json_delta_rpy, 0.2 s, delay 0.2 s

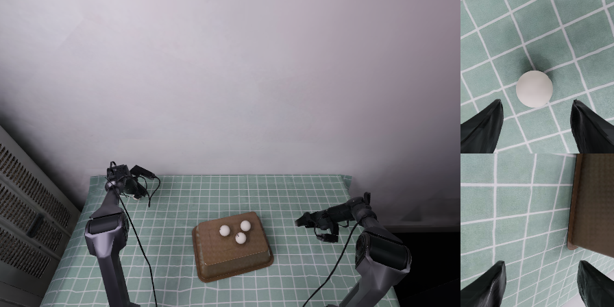R 331 -290 100, 15 62 -77, -16 79 60, 56. L 502 426 73, 26 7 -96, -40 -90 -17, 55. Camera -79 31 950, 68 -3 -73, -2 -100 2

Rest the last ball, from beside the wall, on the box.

{"right": {"grip": 0.56}, "left": {"grip": 0.56}}
